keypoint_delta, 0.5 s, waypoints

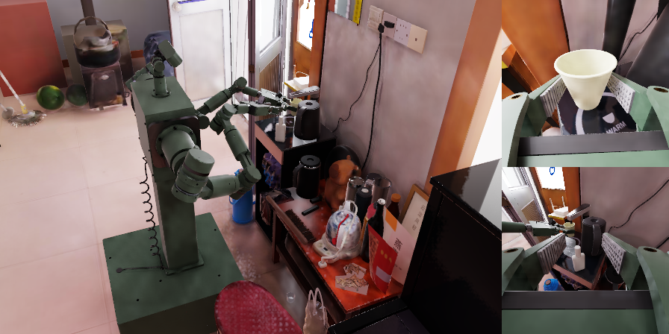R 111 922 1836, 58 34 74, 79 -1 -62, 59. L 250 1087 2165, 94 35 2, 2 0 -100, 64. Camera 1385, 0 56 83, 100 0 0

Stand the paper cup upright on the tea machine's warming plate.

R500500500496500503503500497 L492503488500501505500501496
